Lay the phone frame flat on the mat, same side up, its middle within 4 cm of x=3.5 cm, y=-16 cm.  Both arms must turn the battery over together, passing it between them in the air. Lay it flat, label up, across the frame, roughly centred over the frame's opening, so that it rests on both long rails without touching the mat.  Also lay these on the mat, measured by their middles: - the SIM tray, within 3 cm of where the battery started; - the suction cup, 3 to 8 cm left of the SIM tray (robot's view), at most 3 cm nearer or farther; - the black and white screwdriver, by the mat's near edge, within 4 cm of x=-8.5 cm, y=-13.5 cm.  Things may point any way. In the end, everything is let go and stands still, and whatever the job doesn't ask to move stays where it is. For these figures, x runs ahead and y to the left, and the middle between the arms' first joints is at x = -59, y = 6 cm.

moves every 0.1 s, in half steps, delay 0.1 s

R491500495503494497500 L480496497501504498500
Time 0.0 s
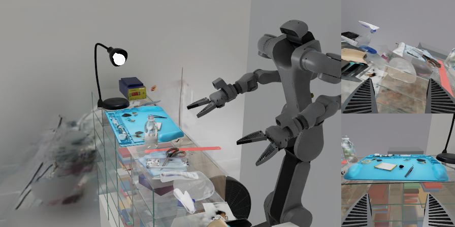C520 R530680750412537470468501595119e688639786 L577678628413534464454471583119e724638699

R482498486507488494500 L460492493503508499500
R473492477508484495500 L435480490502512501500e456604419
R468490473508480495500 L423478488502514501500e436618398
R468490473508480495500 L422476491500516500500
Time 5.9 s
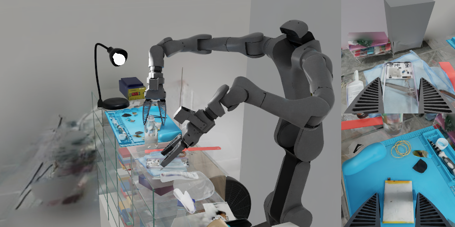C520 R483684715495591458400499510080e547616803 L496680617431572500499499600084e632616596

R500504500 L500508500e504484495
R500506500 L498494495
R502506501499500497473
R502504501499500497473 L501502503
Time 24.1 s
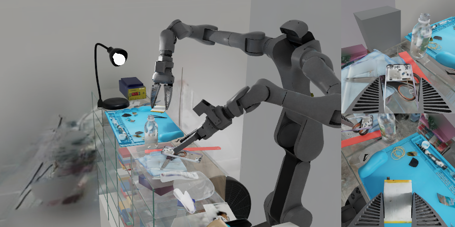C520 R490666723487590458404499528061e552606814 L512676639426564521529502596083e651612593

L502518501
L501516498e501522503
L502514501e501524503
L507522505
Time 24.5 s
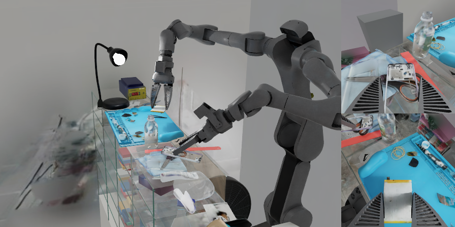C520 R490666723487590458404499528061e552606814 L511679638424562520527503596083e652614593

L503518503
L500510500
L499508502
L500508500
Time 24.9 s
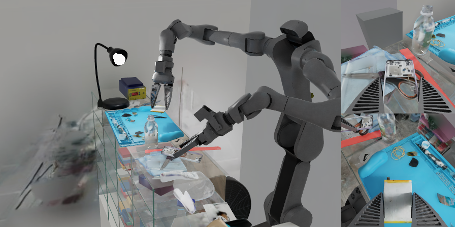C520 R490666723487590458404499528061e552606814 L512681638424562520528503596083e652616594

L500508500
L500506500e499516502
Le499516502
L505508504
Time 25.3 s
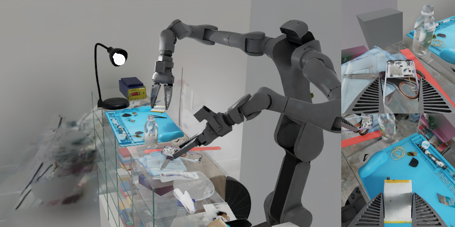C520 R490666723487590458404499528061e552606814 L511681638424562520527503596083e653617594

L504506501
hold
hold
L500500500500500500477
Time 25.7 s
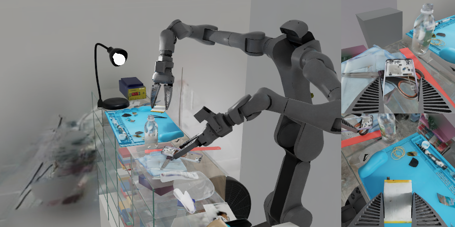C520 R490666723487590458404499528061e552606814 L512682638424562520528503596083e653618594

L500500500500500500477
L500500500500500500485
L500500500500500500486
L500498500500500500486
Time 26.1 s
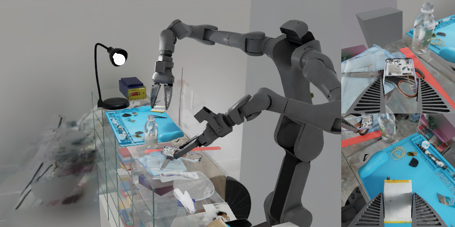C520 R490666723487590458404499528061e552606814 L512682638424562520528503596075e653618594

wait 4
L499486502
L499472502
L501460503500502496490e481498499
L502454505498506489490e467490498
L502458507499510485490
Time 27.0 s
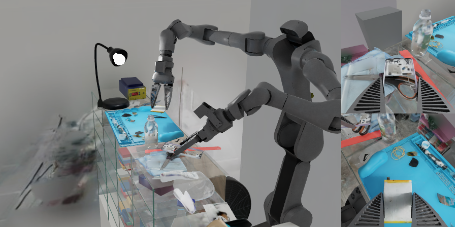C520 R490666723487590458404499528061e552606814 L513677639427565520529503596075e650617594

L500456506498512484490
L499464504498510489490
L495468507499508491490e469454497
L496484500e486462497
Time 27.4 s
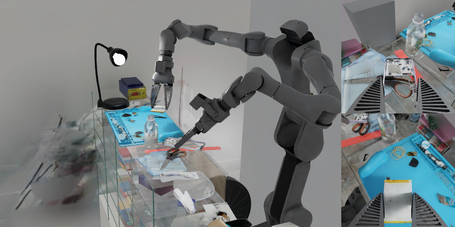C520 R490666723487590458404499528061e552606814 L514673641437574525537499593075e642612594

L490474492
L495490496
hold
hold
